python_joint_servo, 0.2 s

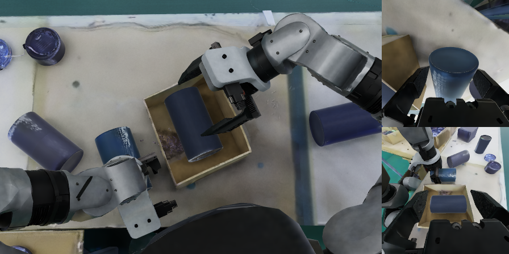R joints -46 -62 35 -9 43 23 63, 248 -55 144, -5 84 -55, 100 4 -4, 82. L joints -103 46 -125 -33 19 18 -49, 202 83 26, 17 3 -99, -5 100 2, 78. Camera 98 9 717, 21 -8 -97, -35 -94 0
right.servo_j([-0.804, -1.085, 0.615, -0.151, 0.750, 0.393, 1.093])
right.gripper.move(0.082)
left.servo_j([-1.796, 0.796, -2.188, -0.583, 0.327, 0.319, -0.856])
left.gripper.move(0.078)

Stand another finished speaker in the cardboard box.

right.servo_j([-0.811, -1.087, 0.599, -0.157, 0.756, 0.381, 1.094])
left.servo_j([-1.793, 0.795, -2.191, -0.586, 0.329, 0.319, -0.859])
left.gripper.move(0.079)
